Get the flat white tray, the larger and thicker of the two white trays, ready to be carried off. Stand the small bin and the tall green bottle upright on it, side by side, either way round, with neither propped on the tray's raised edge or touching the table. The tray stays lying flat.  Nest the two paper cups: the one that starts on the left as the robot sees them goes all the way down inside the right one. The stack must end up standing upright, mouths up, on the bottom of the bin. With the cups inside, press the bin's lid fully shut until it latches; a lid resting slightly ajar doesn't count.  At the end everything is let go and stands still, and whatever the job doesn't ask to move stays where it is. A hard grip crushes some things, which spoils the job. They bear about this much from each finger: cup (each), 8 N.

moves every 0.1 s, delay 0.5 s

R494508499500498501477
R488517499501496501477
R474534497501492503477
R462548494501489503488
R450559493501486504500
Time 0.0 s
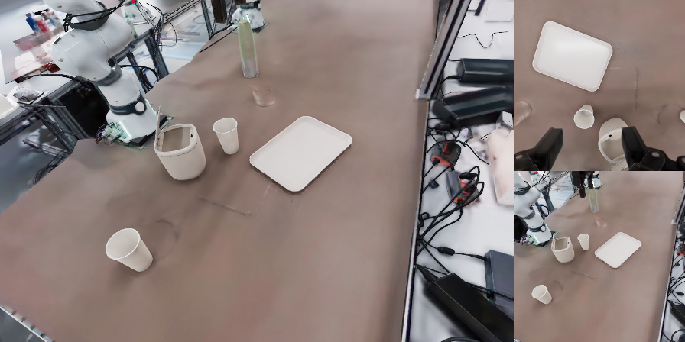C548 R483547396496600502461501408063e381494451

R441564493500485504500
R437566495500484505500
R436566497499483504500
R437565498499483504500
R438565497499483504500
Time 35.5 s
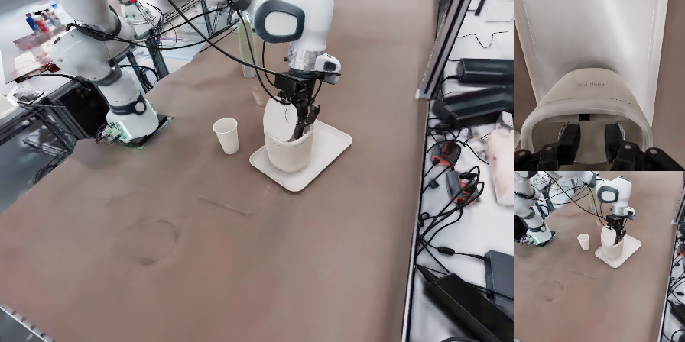C548 R511632406480596479568498427027e417514438

R457487528501498502500
R437497530501498502500
R418506530500497501495
R408511529500497500495
R400515520499497499495
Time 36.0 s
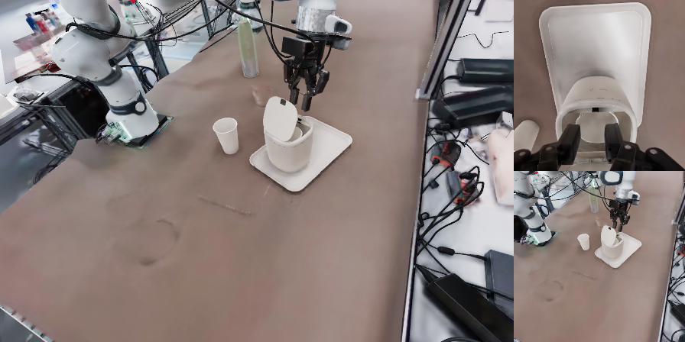C548 R516615416480596479569498427027e414510443

R396517511499497499500
R398518499499497499500
R402518490499496499500
R419513484500496499500
R434508482500496499500
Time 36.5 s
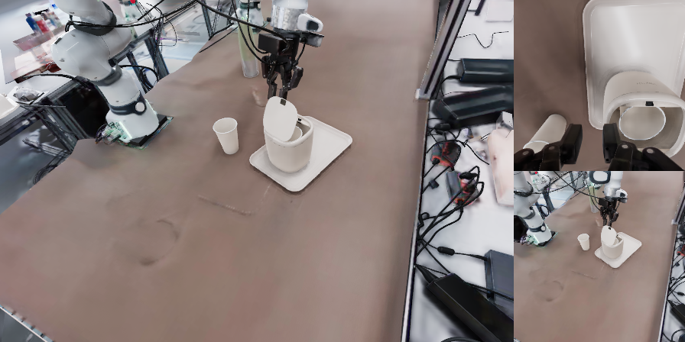C548 R494619427479596481571502430022e400501449

R458501487500496499500
R477497492500496499500
R489495497500496499500
R494495498500496499500
R495495498500497500500
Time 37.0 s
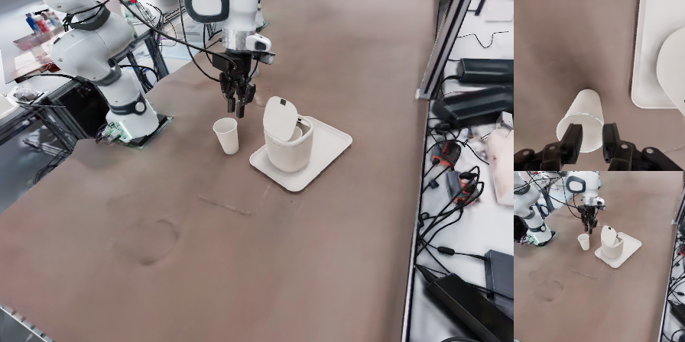C548 R463628425479596480571501430022e382493457

R495495498500497500500
R495495498
R495496498
R496497499
R498499501
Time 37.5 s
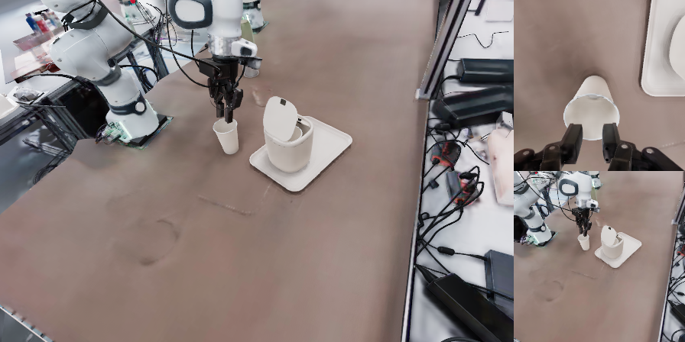C548 R459628423480596480572501431022e376492460

hold
hold
R502501500
R502501499
R502501499
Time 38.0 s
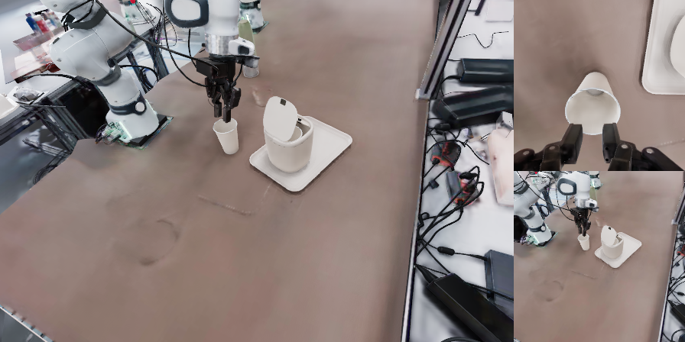C548 R457627423481596479574500432022e375492461

R502501500
R502501500
R502501500
R502501500
R502508501
R502515501
R502523501
R500528501
R500529499
R499527498
R500522496
R500518496
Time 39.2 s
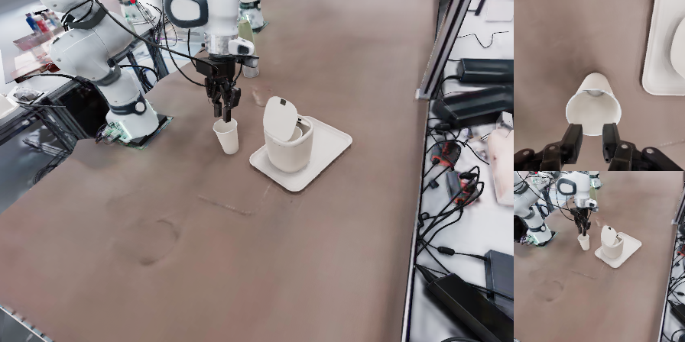C548 R458628423481596480574500433022e375492460

R499515496497500500510
R499513495497500500510
R499513495497500500510
R498513495497500501500
R498511496497501501500
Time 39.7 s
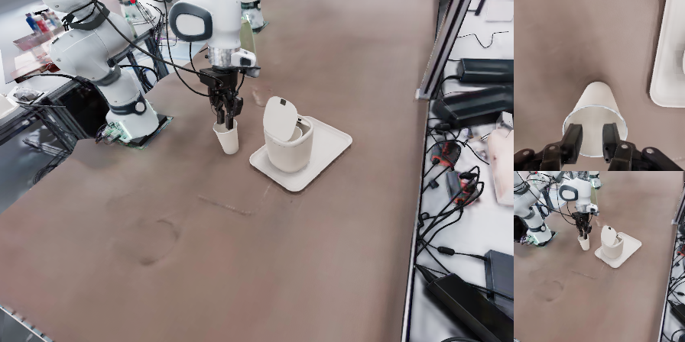C548 R458636424481596482574502433022e380493457

R499509496
R499507497
R499507496
R499506496
R499506496
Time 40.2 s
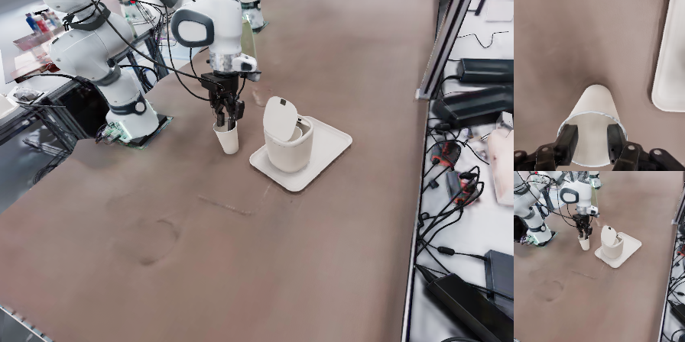C548 R458639424481596482574502433032e383494456

R500506497
R500504499
R500494500
R500485500
R500469500
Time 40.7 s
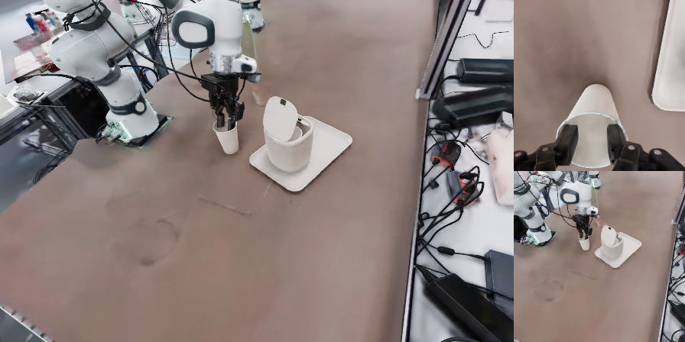C548 R457640424481596480574501432032e383494455

R500452500
R498444501
R497441504
R495454507
R494469509502497500500
